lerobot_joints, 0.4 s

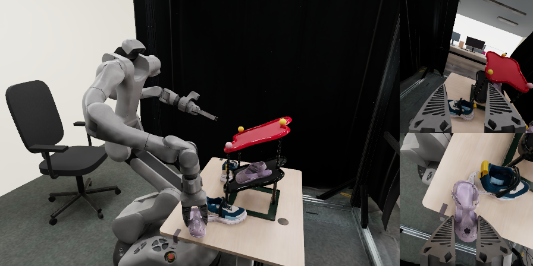R joints -30 -66 -64 -91 -15 2 65, 468 -328 69, 5 12 -99, 92 39 9, 69. L joints 140 -18 -10 -168 -17 31 -11, 359 269 346, 94 2 -35, 14 -94 31, 119. Camera 780 -1136 786, -32 88 -34, 94 34 0
{"right_j1.pos": -29.9, "right_j2.pos": -65.9, "right_j3.pos": -63.6, "right_j4.pos": -90.6, "right_j5.pos": -14.5, "right_j6.pos": 1.6, "right_j7.pos": 65.5, "right_grip.pos": 57, "left_j1.pos": 140.1, "left_j2.pos": -18.3, "left_j3.pos": -10.1, "left_j4.pos": -167.5, "left_j5.pos": -17.4, "left_j6.pos": 31.2, "left_j7.pos": -10.9, "left_grip.pos": 99}

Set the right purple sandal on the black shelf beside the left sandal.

{"right_j1.pos": -36.5, "right_j2.pos": -72.8, "right_j3.pos": -61.7, "right_j4.pos": -108.1, "right_j5.pos": -9.5, "right_j6.pos": -18.3, "right_j7.pos": 62.9, "right_grip.pos": 51, "left_j1.pos": 140.1, "left_j2.pos": -18.3, "left_j3.pos": -10.1, "left_j4.pos": -167.5, "left_j5.pos": -17.4, "left_j6.pos": 31.2, "left_j7.pos": -10.9, "left_grip.pos": 99}
